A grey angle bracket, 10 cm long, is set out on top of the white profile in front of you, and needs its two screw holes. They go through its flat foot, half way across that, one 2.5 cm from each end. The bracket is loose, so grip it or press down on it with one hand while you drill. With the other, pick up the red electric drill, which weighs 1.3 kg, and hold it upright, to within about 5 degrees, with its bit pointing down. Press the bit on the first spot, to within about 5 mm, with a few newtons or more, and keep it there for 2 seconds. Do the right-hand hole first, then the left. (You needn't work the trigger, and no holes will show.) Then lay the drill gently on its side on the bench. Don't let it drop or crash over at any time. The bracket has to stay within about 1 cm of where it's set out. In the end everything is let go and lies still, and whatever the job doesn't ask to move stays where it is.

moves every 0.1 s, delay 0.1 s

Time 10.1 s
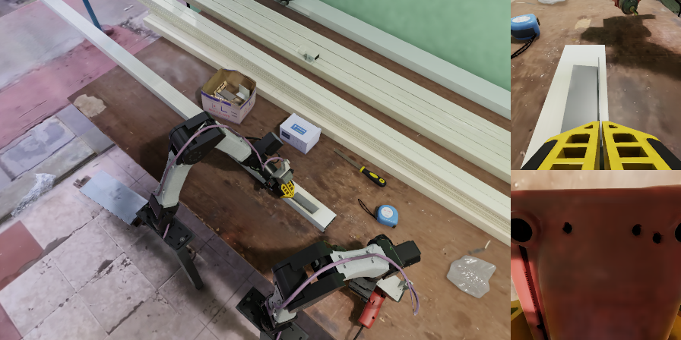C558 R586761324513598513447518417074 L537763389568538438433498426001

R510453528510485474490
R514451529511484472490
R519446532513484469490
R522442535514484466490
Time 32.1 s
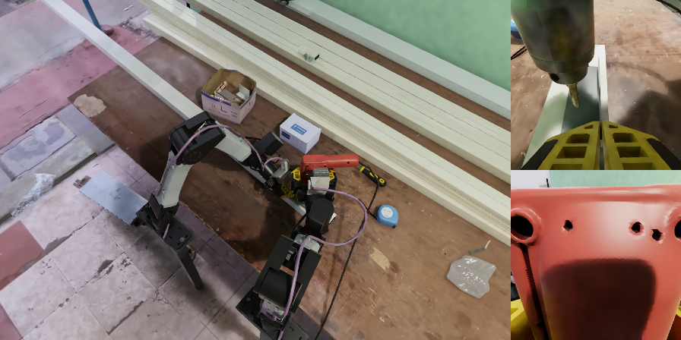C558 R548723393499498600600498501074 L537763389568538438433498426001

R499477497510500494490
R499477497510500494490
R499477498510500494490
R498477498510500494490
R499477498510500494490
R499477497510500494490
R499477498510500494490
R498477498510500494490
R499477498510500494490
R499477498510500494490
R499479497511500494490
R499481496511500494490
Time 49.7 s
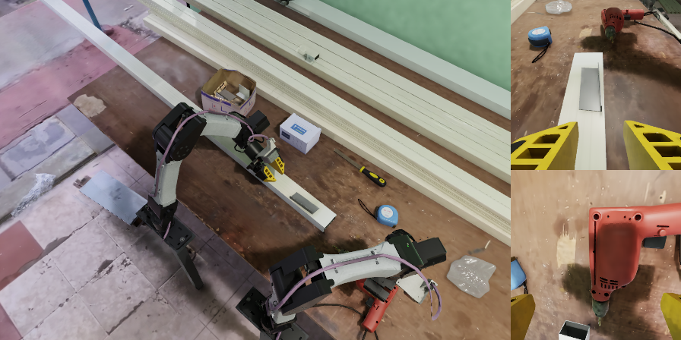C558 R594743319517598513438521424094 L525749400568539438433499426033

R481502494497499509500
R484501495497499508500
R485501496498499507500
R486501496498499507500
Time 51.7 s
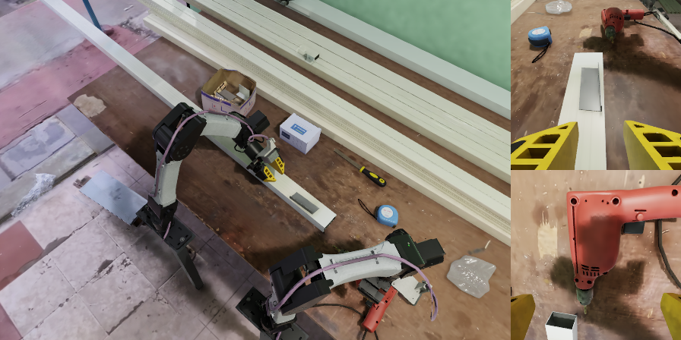C558 R589743317509599510438514423094 L525749400568539438433499426033

hold
hold
hold
hold
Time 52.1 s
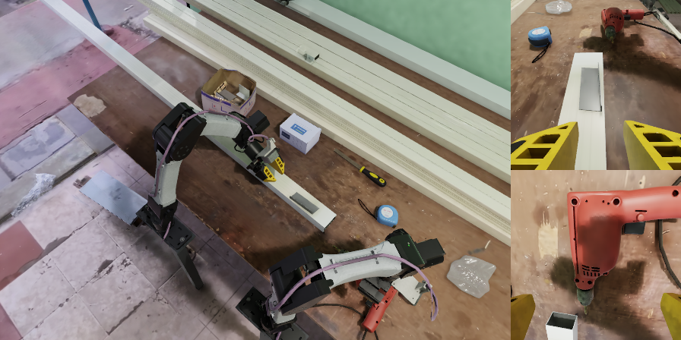C558 R589743317509599510438514423094 L525749400568539438433499426033

done
